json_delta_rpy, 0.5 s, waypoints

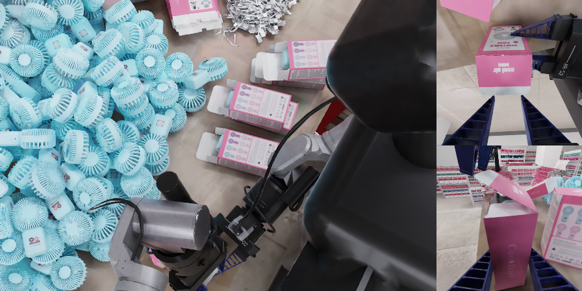R 184 223 71, 20 97 -15, 98 -20 1, 47. L 158 243 179, -29 8 -95, -21 -98 -1, 42. Camera 129 268 1113, 16 -27 -95, -86 -51 0

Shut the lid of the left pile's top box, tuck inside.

{"right": {"position": {"x": 0.0, "y": 0.0, "z": 0.1}, "rotation": {"roll": 0.1, "pitch": 0.0, "yaw": 0.0}, "grip": 0.02}, "left": {"position": {"x": -3.6, "y": 1.1, "z": -16.6}, "rotation": {"roll": 0.1, "pitch": 0.1, "yaw": 0.0}, "grip": 0.40}}
